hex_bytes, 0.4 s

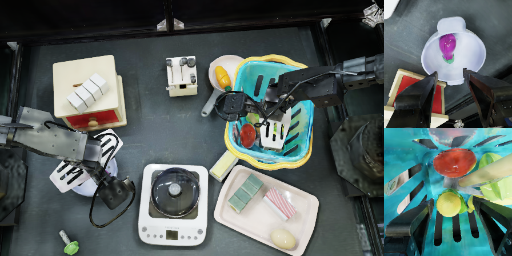R 180 830 341, 1 100 -2, 20 1 98, 58. L -233 794 258, -14 98 15, -73 0 -68, 38. Camera 890, -1 92 40, 100 1 0

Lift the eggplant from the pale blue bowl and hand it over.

7FD80069F7FF7F57FD00080781A91C7E07F979B5C7
